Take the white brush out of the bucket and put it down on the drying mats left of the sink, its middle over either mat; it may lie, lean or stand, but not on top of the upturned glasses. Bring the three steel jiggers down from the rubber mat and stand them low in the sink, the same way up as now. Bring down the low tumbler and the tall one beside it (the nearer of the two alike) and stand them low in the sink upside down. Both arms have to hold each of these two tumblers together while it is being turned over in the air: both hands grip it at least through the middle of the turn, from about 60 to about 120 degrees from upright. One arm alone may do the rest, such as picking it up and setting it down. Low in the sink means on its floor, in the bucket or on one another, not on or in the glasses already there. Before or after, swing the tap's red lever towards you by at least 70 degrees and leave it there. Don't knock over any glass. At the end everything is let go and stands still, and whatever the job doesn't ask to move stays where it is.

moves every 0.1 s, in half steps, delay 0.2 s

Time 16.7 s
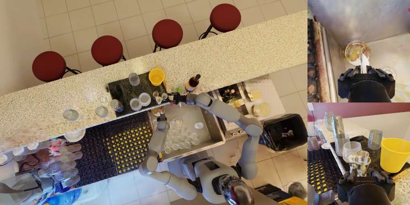C580 R516810316416551518521501598034e659767261 L518904289500593538600499503018e489781192

R501494498 L500492496
R503494497 L502492496
R503492497 L502492496e517476507
R503494499 L500492496e520472508
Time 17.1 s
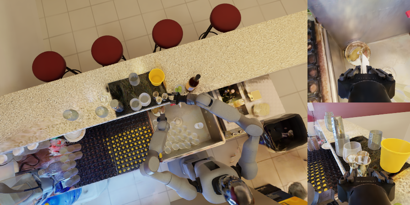C580 R516809316416551518521501598034e660767260 L518902289500593538600499503018e492777193

R502496501 L501492498
hold
hold
hold
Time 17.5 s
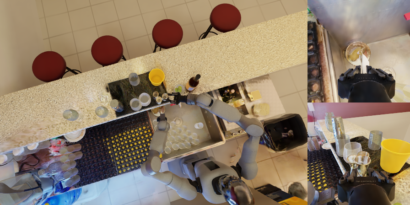C580 R517809315416551518521501598034e660767260 L517900289500593538600499503018e494773193

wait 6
R509500493 L497492497504496502490
R521500487 L496482494507494503490
R525500482 L497478490510494502490
R524498479 L496480490510494502490
